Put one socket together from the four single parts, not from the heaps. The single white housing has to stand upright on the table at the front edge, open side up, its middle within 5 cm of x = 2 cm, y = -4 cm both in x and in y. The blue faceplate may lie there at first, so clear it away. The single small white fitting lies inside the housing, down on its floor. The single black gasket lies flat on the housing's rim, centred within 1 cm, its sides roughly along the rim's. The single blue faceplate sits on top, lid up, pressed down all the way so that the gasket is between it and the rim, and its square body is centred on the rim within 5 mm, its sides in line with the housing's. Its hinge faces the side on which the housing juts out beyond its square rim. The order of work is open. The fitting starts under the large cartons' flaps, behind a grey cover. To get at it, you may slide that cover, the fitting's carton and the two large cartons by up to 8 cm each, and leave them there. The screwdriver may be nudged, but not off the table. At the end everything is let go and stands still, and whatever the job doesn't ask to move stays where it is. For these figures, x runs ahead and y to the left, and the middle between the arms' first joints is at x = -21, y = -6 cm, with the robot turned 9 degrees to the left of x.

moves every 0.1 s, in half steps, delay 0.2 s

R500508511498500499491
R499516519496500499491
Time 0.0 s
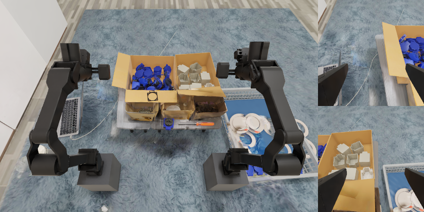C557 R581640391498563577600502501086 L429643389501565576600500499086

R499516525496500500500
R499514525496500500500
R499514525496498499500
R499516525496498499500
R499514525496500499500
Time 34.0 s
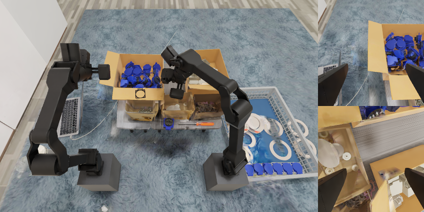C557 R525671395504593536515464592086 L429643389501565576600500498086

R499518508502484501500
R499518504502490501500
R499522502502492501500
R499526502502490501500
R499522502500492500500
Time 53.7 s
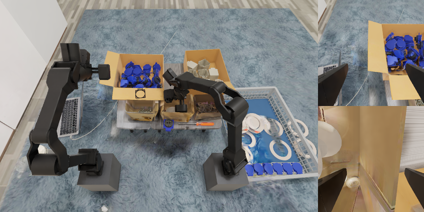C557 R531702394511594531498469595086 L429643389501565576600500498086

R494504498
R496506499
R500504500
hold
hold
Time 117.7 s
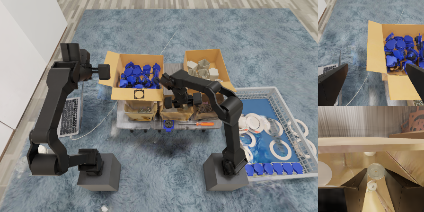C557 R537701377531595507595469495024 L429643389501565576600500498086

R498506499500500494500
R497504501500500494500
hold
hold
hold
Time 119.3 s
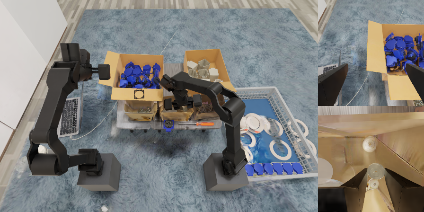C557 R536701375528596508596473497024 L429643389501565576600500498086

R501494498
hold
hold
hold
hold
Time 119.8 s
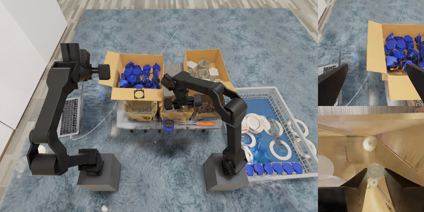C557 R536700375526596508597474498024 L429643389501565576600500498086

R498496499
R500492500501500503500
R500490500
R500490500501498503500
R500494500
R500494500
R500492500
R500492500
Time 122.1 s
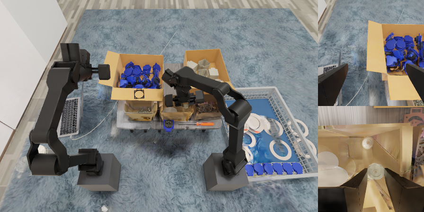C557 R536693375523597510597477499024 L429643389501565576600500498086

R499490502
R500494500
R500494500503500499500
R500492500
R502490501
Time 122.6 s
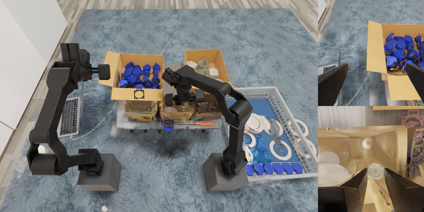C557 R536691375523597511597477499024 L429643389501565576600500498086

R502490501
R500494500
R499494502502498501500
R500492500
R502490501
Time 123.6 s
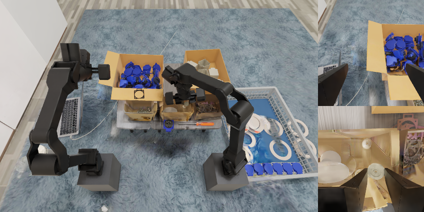C557 R536687375523596512597477499024 L429643389501565576600500498086

R501488503
R502492501
R500494500502500501500
R500492500
R499490502
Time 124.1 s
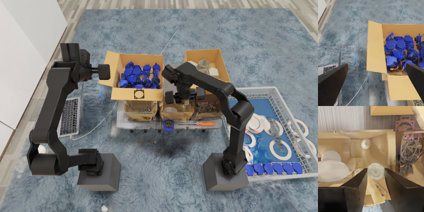C557 R536685375523596513597477499024 L429643389501565576600500498086

R499490502
R500494500
R500494500502500501500
R500492500
R500488500
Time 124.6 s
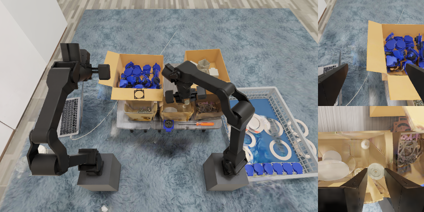C557 R536683375523596514597477499024 L429643389501565576600500498086

R500488500503500499500
R500494500
R499494502
R499492502
R499490502
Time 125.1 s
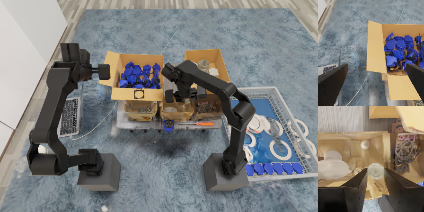C557 R536681375523596515597476499024 L429643389501565576600500498086

R500490500
R500494500
hold
hold
hold
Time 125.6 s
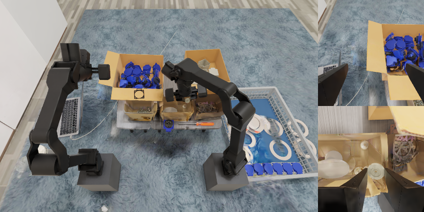C557 R536680375523596515597476499024 L429643389501565576600500498086

hold
R502492501504500506500 L510504495496502499500
R506482502505500508500 L521510490495502496500
R508478503505498508500 L526512488493502495500
R508478503505498508500 L526512488493502495500
R506478502505498510500 L526510488493502495500
R506478502505500510500 L526512488493502495500
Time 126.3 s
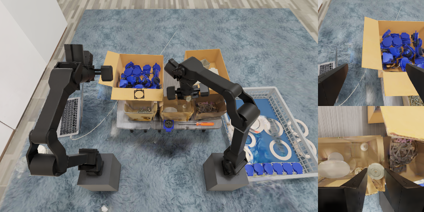C557 R537675376517597519599483498021 L434646386504568573600497497086

R508480503503500510500 L526512488493502495500
R506484502504500508500 L519510490495502496500
R508486503504498506500 L519510490494502498500
R500500500500500500500 L500500500500500500500
R500500500500500500500 L500500500500500500500
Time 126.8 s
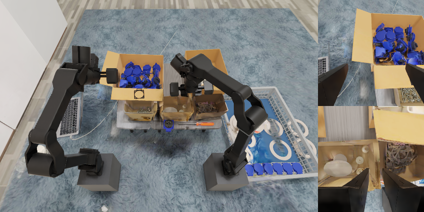C557 R539671376511597522599490498020 L439648384508571570600494495086

hold
L505502498
hold
hold
hold
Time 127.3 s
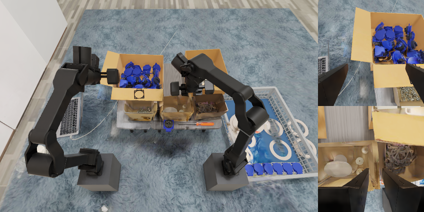C557 R539671376511597522599490498020 L439648383508572569600494495081

R508494503501500503500 L510506495496502499484
R513486505504500506500 L521508490494502498484
R516480508504500506500 L526512488492502497495
R514480507504500506500 L526512488492502497508
R514482507504500506500 L525512490494504498500
R515482506506500507500 L526512488494504498500
R514482507504498506500 L526514488492504497500
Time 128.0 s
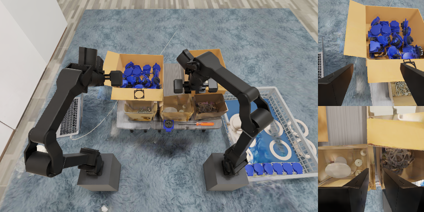C557 R543667378506596526600495498020 L446650380511575565599492493070

R513486505502498505500 L521510490494502498500
R516492510503500503506 L519510490494502498500
R519494513502500501506 L523512489494502498500
R522496515 L526512488492502497500
R522494516 L526512488492502499500
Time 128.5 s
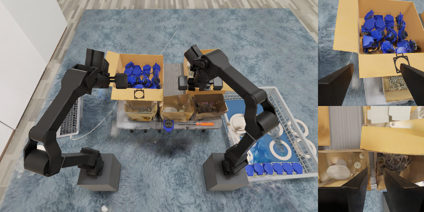C557 R546664380503596528600498498025 L451652378514578561599490491070

R522494516501500503500 L526512488494502500500
R522494516 L525512490494502500500
R522496516 L526512488492504497500
R517494511 L519510490494502498500
R519498513502498501500 L518508492496502500500
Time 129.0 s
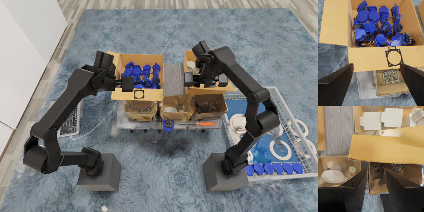C557 R552663384501596528600499498025 L457655374516581556599488490070

R522500516 L523512489494502500500
R525500518 L526512488494502500500
R524498517 L526510488494502500500
R523498519 L523510489494504500500
R524498517 L523512489494504500500
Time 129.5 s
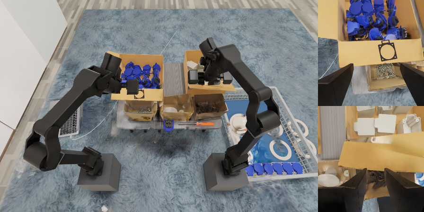C557 R557663388501596529600499499025 L462658372517584552599487489070

R525498518502498501500 L526512488494502500500
R522498516 L523510489494502500500
R520500516 L521510490
R522500516 L521510489496502500500
R523498519 L526512488493502502500
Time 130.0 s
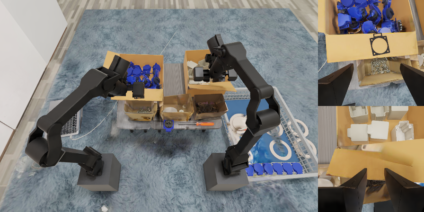C557 R563663392500596530600500500025 L468660369518586547598487487070

R523498519 L525512490493502502500
R523496519 L525512490494502500500
R525498518501498498500 L523512489496502500500
R525500518 L526510488496502500500
R520500516 L521510490496502500500
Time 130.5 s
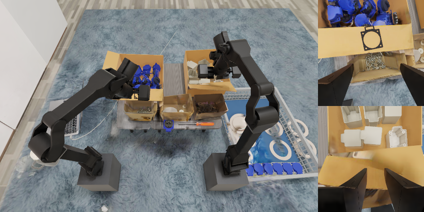C557 R569662396500595530600500500025 L474663366518589543598487486070

R519500518502500501505 L521510489495502502500
R522500516502500501505 L523510489495502502500
R523502519 L526510488495502502500
R523502519 L525512490495502502500
R523502519 L526512488
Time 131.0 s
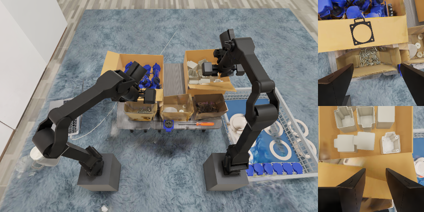C557 R574663400500595530600500501029 L480666363517591538598488485070

R523502519 L526510488495502502500
R523502519 L524512487495502502500
R519502513 L520508492
R515504516 L521510490497500503500
R517508519 L521510490495500502500
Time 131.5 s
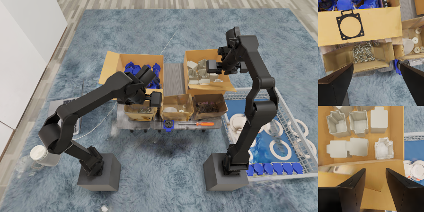C557 R580664405500595530600500501029 L486668360516592535598489484070

R518512520 L523510489495500502500
R520512520 L523512489497502503500
R520510522 L526512488497502503500
R520510522 L525510490497500503500
R520510520 L523512489496500505500
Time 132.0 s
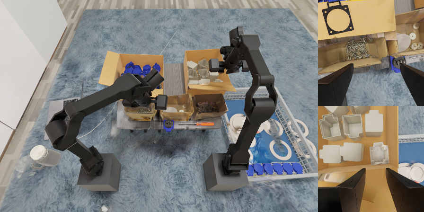C557 R584666409500595530600500501029 L491671358514594532598491483070

R518510520 L521512489
R510506512 L523510489497500503500
R503500503 L523510489497500503500
L525512490497500503500
L526512488497500503500
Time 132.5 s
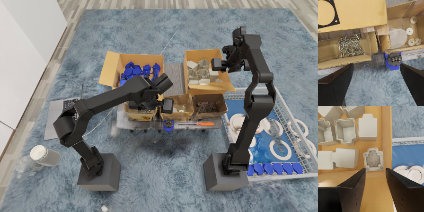C557 R587668413500595530600500501029 L497673355511595529598493484070

L526512488496500505500
L526512488
L523512489497500503500
L520508492
L518508492499500504500
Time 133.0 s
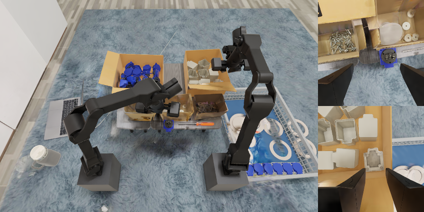C557 R587668413499595530600500501029 L503677352508596526599496484070

L516508491
L516506491499500504500
L515506495
L515506495
L513504494499500502500
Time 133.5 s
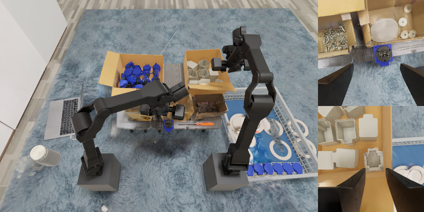C557 R587668413499595530600500501029 L507679350506597525599499484070

L513504494
L510504495
L508506496499500502500
L508504496
L508502496
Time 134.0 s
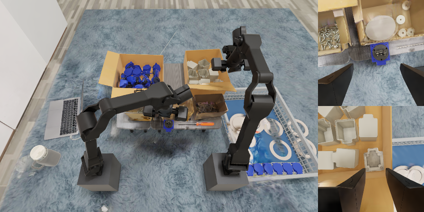C557 R587668413499595530600500501029 L509680349504597525599500484070

L508504496499500502500
L510504497
L508504496
L508502496499500502500
L508504496
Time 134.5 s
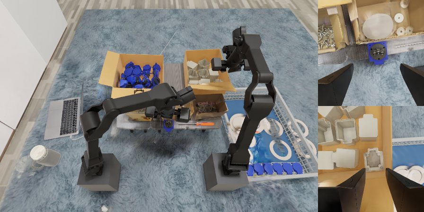C557 R587668413499595530600500501029 L511681348503597524599501484070

L508504496
L508504496
L507502498499500502500
L504500500
hold
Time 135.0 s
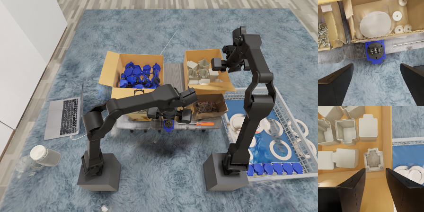C557 R587668413499595530600500501029 L513681347502597524599502484070

hold
hold
R495512502498498499492 L503506503502498501500
R494524504494496500492 L506512507504496500500
R490532503489496500500 L509516510507494498500
R492530504490498498500 L509516510506494500500
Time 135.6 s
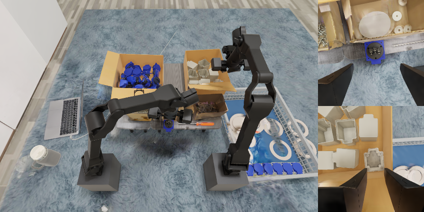C557 R586671413499596528600500503020 L514683348501597526599502486070

R490528503492496499500 L507516509506494500500
R490530503491496501500 L507516511506494500500
R492532504489498500500 L509516512506494500500
R495520502494498500500 L506510507
R495520502494498500492 L504510506503498499494
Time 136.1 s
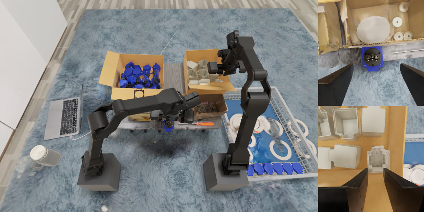C557 R584677414499598520600500505022 L516687350500595530600503491070

R493524502492498499492 L507512509504496500494
R492530504490498498500 L509516510506494500500
R491532501490496498500 L507516511506494500500
R492528504492496499500 L509514510507494498500
R490528503491496501500 L507516509506496500500
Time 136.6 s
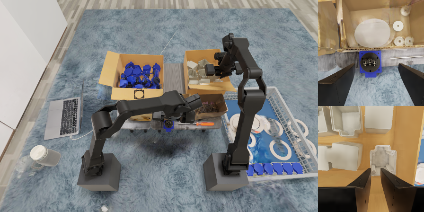C557 R582684414499599513600500507014 L518690353499594535600503495065

R492530504489498500500 L508516507506496500500
R496520500494498500500 L504510506
R498508499 L505514510504496500500
L509518516506494500500
L510522519508492501500
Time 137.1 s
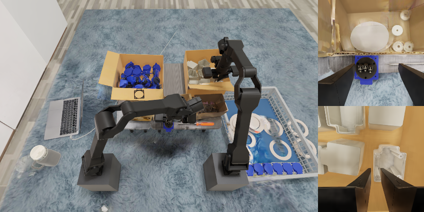C557 R581688415499600508600501509014 L519693355499592539600503498064

L506514519504494500500
L502506522
L501504522
L501504522
L497498503494502500500
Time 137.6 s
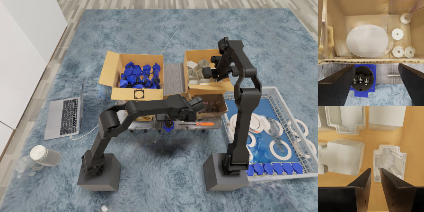C557 R581689415499600508600501509014 L521697360497591542600502502064

L493492489487502500500
L494488483485502499500
L494490487489502500500
L495494490489502500500
L491496488487502500500
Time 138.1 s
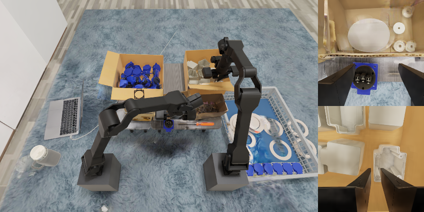C557 R581689414499600508600501509014 L519695358497594533600502501064

L492496486487502500500
L494498487489502500500
L493498489489502500500
L495496492492502499500
L495498492492502499500
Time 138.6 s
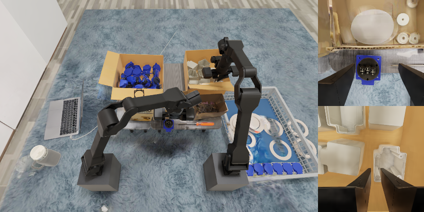C557 R581689414499600508600501509014 L518694355498597524600502500064

L494500493491502501500
L494500493491502501500
L492500493491502501500
L494500493492502499500
L495502492492502499500
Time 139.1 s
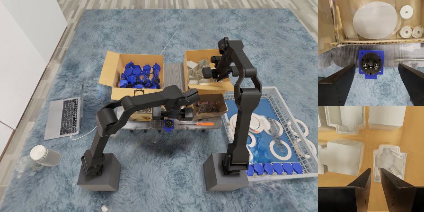C557 R581689414499600508600501509014 L516694353498598517600503498064

L494500493492502499500
L492500493491502501500
L492500493491502501500
L494500493492500499500
hold
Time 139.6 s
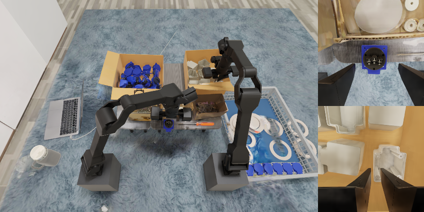C557 R581689414499600508600501509014 L514693351498599510600502497064

hold
hold
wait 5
R500510500 L499512502
R500518500500502500500 L501524503500502500500
R501524498 L500530504
